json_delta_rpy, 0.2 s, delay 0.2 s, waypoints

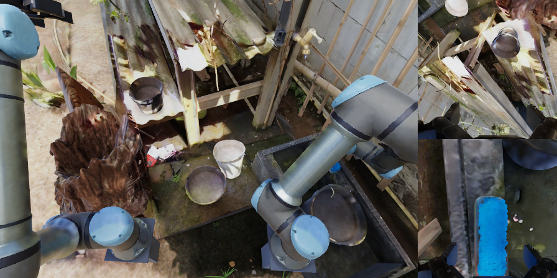R 463 -619 217, 7 4 -100, -32 95 2, 88. L 374 386 956, 67 -29 -68, 16 96 -24, 88. Camera -163 -15 1269, 55 4 -83, 5 -100 -1

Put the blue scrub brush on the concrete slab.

{"right": {"position": {"x": 1.8, "y": 2.1, "z": -15.5}, "rotation": {"roll": 0.0, "pitch": 0.1, "yaw": -0.2}}, "left": {"position": {"x": -0.1, "y": 0.0, "z": -0.1}, "rotation": {"roll": 0.0, "pitch": -0.1, "yaw": -0.1}}}
